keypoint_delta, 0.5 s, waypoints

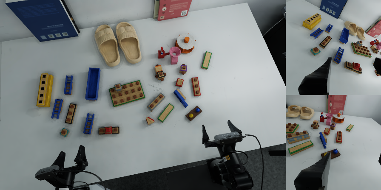R 306 808 116, -11 38 92, 98 -11 17, 100. L -267 779 12, -4 41 91, 89 -41 22, 90. Camera 930, 0 96 29, 100 0 0

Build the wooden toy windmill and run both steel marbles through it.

L501464552509600440524551454
